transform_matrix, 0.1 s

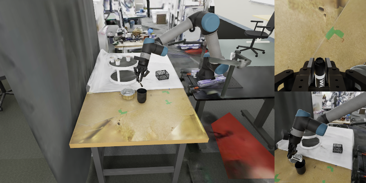R 671 343 237, 27 40 -87, 83 -56 0, 16. Camera 723 1453 870, -3 -83 -56, -100 4 0
matrix: 0.488 0.830 0.271 0.671 0.725 -0.558 0.404 0.343 0.486 -0.001 -0.874 0.237; gripper: 0.016

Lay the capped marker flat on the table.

matrix: 0.390 0.908 0.153 0.644 0.844 -0.419 0.335 0.323 0.369 -0.001 -0.930 0.228; gripper: 0.000
